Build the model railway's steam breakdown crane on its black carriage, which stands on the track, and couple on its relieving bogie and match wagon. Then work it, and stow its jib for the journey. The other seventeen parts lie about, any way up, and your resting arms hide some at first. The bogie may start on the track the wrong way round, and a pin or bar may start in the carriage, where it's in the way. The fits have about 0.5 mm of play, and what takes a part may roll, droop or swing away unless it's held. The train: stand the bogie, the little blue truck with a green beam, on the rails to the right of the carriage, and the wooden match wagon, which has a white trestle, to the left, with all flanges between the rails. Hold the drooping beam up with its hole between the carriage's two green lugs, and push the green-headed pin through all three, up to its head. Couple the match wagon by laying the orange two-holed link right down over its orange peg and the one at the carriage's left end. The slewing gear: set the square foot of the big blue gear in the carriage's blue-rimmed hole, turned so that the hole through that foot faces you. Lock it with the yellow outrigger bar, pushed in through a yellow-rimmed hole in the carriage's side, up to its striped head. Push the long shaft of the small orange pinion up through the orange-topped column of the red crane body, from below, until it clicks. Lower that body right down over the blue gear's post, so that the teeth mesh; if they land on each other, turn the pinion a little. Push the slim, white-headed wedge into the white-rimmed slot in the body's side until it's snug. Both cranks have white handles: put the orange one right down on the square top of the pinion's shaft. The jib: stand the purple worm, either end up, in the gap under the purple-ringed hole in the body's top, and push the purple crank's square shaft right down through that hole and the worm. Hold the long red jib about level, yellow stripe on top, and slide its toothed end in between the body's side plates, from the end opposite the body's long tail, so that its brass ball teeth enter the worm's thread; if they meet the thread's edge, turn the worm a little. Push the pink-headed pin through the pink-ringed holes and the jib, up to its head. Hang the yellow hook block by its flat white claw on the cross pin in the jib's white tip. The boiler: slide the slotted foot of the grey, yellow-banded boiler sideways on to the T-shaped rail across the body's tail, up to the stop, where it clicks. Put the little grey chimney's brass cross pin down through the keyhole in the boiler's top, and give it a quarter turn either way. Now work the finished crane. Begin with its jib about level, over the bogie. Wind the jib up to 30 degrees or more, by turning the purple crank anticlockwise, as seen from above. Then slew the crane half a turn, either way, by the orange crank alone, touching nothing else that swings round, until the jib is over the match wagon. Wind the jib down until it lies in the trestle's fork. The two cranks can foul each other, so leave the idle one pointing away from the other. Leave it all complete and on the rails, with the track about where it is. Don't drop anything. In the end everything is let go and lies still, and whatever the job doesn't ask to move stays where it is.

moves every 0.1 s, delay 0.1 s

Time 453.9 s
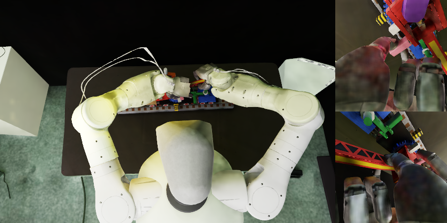C571 R531779379482598501514504401013e601691312 L511784364499599517598497521014e436695310

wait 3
L500500501
L500500502
R501500500500500499504 L500500502
L500500503
L500500503
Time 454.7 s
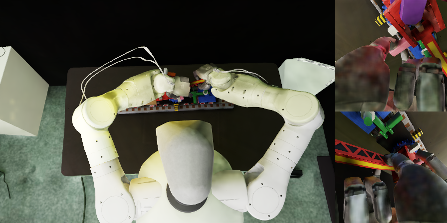C571 R531779379482598501514504401013e601691312 L511784365499599517598497521014e437695310

L500500502
L500500503
L500500503e506495501
Le505495500
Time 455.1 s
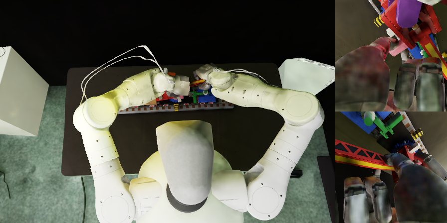C571 R532779379482598501514504401013e601691312 L511784366500599516598497521014e437695311

hold
hold
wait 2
L499500501500500500514
hold
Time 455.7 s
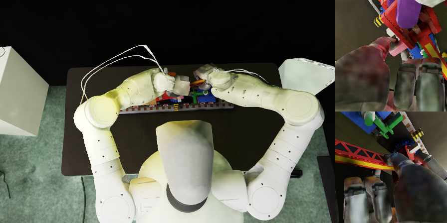C571 R532779379482598501514504401013e601690312 L511784366500599516598497521014e438694311

hold
L500500500500500500491
L500500500500500500489
L500500500500500500495
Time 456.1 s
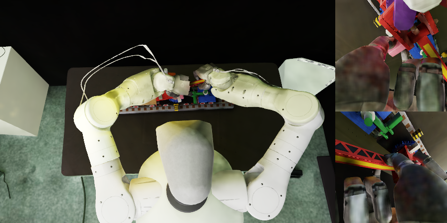C571 R532779379483598501514504401013e601690312 L511784366500599516598497521015e438694311

hold
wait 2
L500499500500500500516
L499497501500500500516
L499498501500500500510
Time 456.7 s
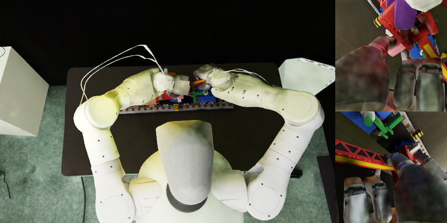C571 R532779379483598501514504401013e601690312 L510783366500599517598497521026e438694311

hold
L501498499
L501496498
L501487493
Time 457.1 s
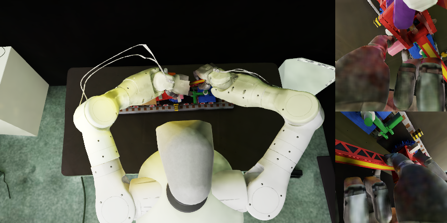C571 R532779379483598501514504401013e601690312 L511783366500599517598497521028e438692310

L501480488e498479494
L501487494e501485496
L501496499
hold
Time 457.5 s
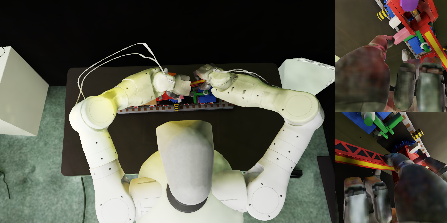C571 R532779379483598501514504401013e601690312 L511777363500599517598497521028e436688308

hold
L496494498498493497500
L493488496496485495500
L489490497497486495500
L488494496498490496500
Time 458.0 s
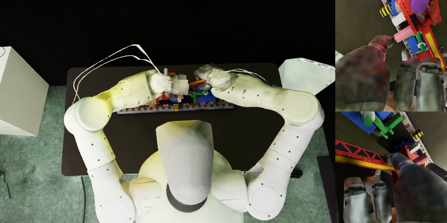C571 R532779379483598501514504401013e601690312 L509774362503599513593492535028e432687306

L487496495498491497500
L487496496498492497500
L487497496499493497505
L487498495499493497505
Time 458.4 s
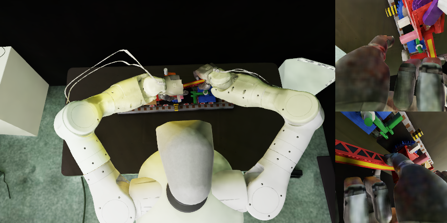C571 R532779379483598501514504401013e601690312 L504773359507599512588489546030e425686303

L487499495498493498500
L486499495498494498500
L486499495499494498500
L489499496499494498500
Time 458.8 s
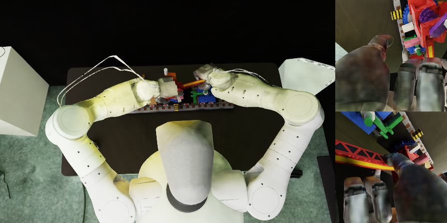C571 R532779379483598501514504401013e601690312 L498772357509599510583487554032e419685299

L489500495499495498505
L487500495499495498505
L487500495499495498500
L487501495499495498500
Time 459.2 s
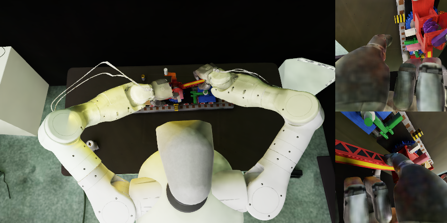C571 R532779379483598501514504401013e601690312 L493772354511599510579485560036e414686295

L487501495499495498500
L487500495499495498500
L487500495499495498500
L491500497499497499500
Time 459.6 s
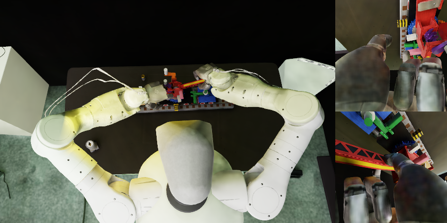C571 R532779379483598501514504401013e601690312 L488773352513599509574484566036e409686291

L491501497499497499500
L488502495499496499500
L487502494499496499500
L487501494499496498500
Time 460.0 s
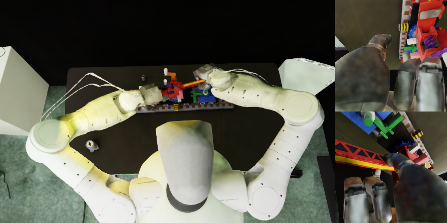C571 R532779379483598501514504401013e601690312 L484773350514599508570484569036e406687287

L486501495500496498500
L487501495500496498500
L487501495499496499500
L488501496499496499500
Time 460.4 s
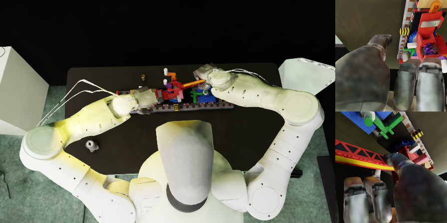C571 R532779379483598501514504401013e601690312 L478774347516598508566483574036e401688282

L488502496499496499505
L487502495499496498505
L487502494499496498500
L487502494500496499500
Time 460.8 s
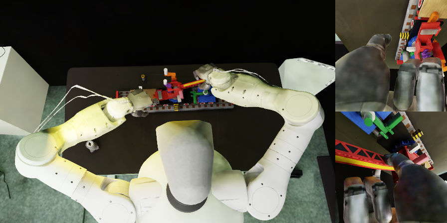C571 R532779379483598501514504401013e601690312 L473775345518598508561482577040e397690277

L487502495500496499500
L487502495499496498500
L487502495499496498500
L488502495499497499500
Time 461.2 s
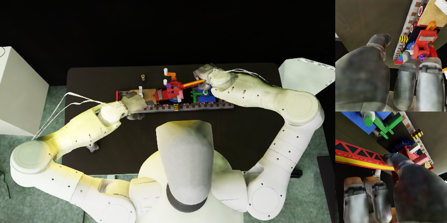C571 R532779379483598501514504401013e601690312 L468776343520598509556481581040e394692271

L488503495499497499500
L488503494499496499500
L488503494499496499500
L487502495499496499500
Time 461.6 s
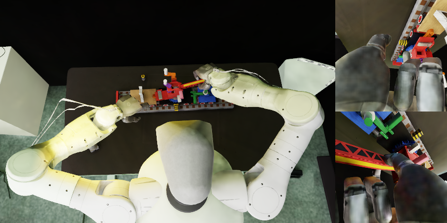C571 R532779379483598501514504401013e601690312 L463777340521597508551482584040e391695265

L487502494499497498500
L487503494499497498500
L487503494499496499500
L489502495499497499500
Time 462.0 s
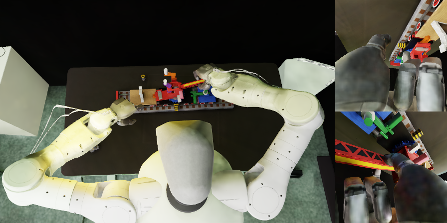C571 R532779379483598501514504401013e601690312 L457778337522597508546482587040e388699257

L489502495500497498506
L488503495500496499506
L488503494499496499500
L488503494499497498500
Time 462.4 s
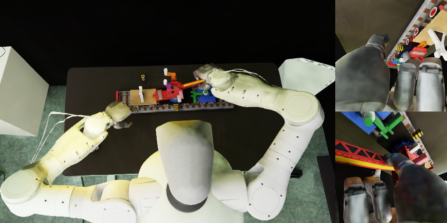C571 R532779379483598501514504401013e601690312 L452779335524597509541482589045e387706249

L487503495499497498500
L487503495499496499500
L488503494499496499500
L489502495499497498500
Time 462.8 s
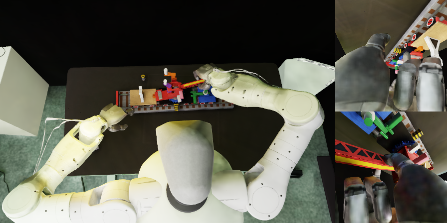C571 R532779379483598501514504401013e601690312 L447781332525596509536482592045e387714240

L489503495499497498500
L488504495499496498500
L487504494499496498500
L487504494499497499500
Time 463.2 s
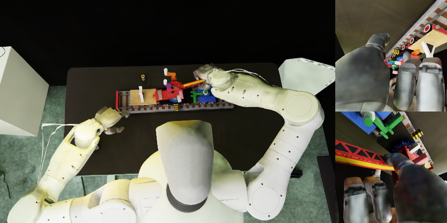C571 R532779379483598501514504401013e601690312 L442782330527596509531482593045e388721232

L488504494499497499500e503505486
L488504494499496499500
L488504494499496498500
L488503495499497498500
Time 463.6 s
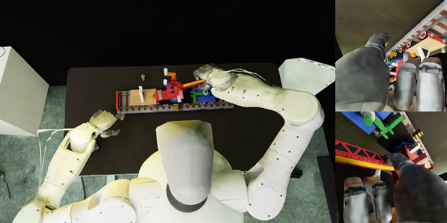C571 R532779379483598501514504401013e601690312 L437783328529595510526483595045e390724226

L488503495499497499506
L488504494499496499506e501495491
L488505494499496498500e500493492
L488505494499496499500
